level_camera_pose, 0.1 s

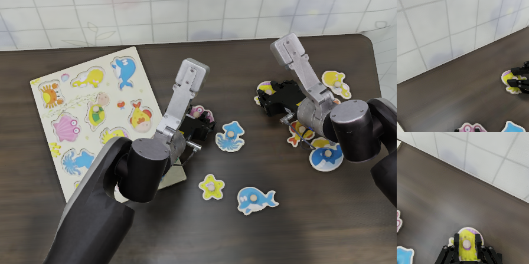R 139 956 412, -40 71 58, 83 0 56, 25. L -6 959 364, 31 71 64, 90 0 -43, 24. Camera 978, 0 95 32, 100 0 0
R535739353460571558583500556025 L498740341531571564590500457024

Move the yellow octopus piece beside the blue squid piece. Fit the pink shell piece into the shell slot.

R535739353461571558583500556002 L499739341531571564590499457002
